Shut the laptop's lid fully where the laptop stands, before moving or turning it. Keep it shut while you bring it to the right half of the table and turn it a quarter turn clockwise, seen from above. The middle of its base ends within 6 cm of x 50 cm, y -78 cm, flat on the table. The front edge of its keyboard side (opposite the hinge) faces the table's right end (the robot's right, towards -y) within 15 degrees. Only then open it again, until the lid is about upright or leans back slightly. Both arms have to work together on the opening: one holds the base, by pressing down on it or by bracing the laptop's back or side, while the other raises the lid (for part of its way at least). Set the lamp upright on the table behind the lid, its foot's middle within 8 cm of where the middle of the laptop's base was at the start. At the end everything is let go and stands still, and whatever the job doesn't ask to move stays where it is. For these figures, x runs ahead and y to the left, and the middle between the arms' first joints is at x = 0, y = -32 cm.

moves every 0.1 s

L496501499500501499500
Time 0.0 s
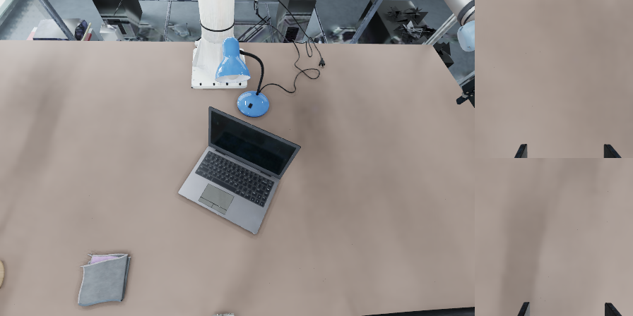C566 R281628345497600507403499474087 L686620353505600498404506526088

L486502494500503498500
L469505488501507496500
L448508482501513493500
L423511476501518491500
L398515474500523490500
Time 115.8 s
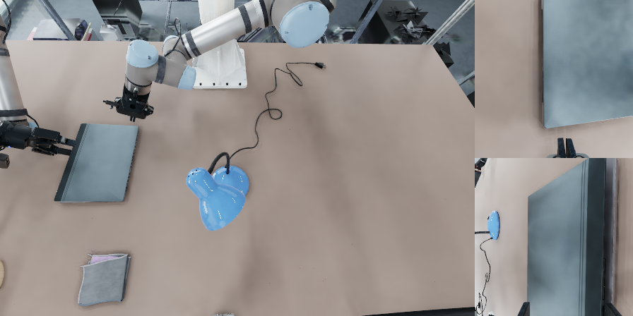C566 R359663329576564505436576497087 L396666366455589493411455497006

R506499500 L501505503
R506499500 L501504503
R505499500 L501504503
R505499500 L501504502
R504499500 L501503502
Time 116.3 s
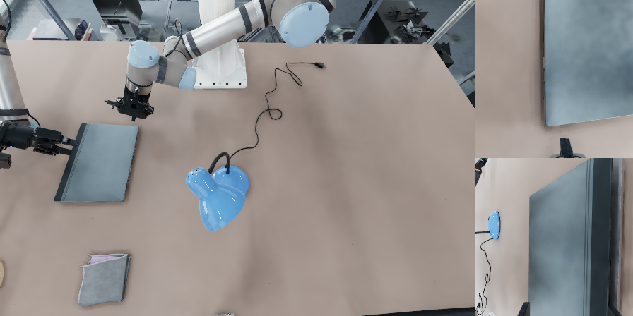C566 R361663329576564505436577497087 L396668366455589492411455498000

R504499500 L500503501
R505498500 L501503501
R505497500 L501503501
R505497500 L500502501
R504497500 L500502501
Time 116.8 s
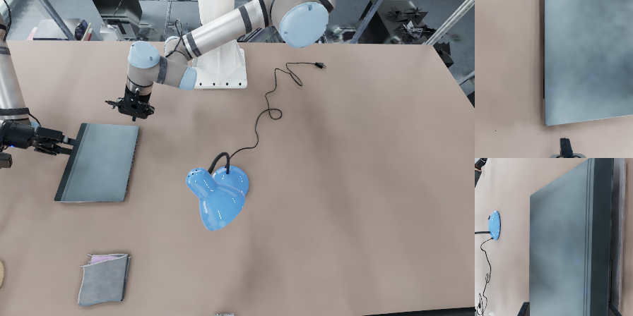C566 R362662329576564505436576497087 L397668367455589493411455498000

R504497500 L500502501
R504496499 L500501501
R504496499 L500501501
R503495499
R503495499
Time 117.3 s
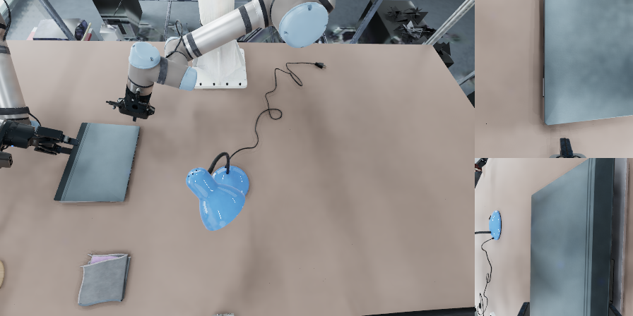C566 R362662329576564505436576497087 L397669367455589493411455497000

R502496499
R502496499
R502497499
R501498499
R501498499
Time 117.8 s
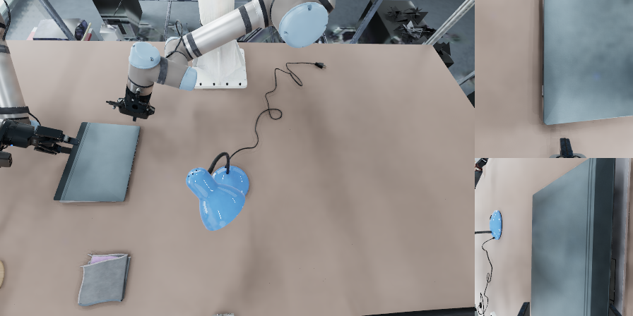C566 R363661329576564505436577497087 L397669367455589493411455497000

R501498499
R501498499
R501498499
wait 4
L501505497501501500500
L501510494
R501499499 L501513491
R501498499500501500500 L499511488
R501497499500502500500 L498509489
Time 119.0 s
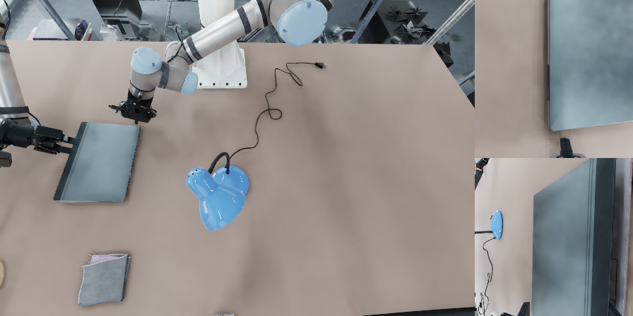C566 R363661329576564505436577496087 L397672366456589494411455498000

R501497499 L498506490
R501497499500503500500 L498502491
R502497499 L498499492
R502497500500503500500 L499498493
R502498500 L499497493
